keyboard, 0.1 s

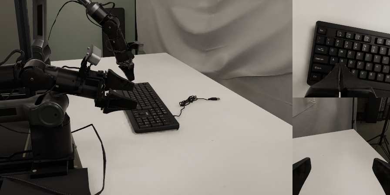R -39 283 796, 96 25 11, 10 8 -99, 100. L -61 407 1348, 31 95 8, 33 -3 -94, 0. Camera 475, 0 34 94, 100 0 0

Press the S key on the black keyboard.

L> d1 f3 s1 j1
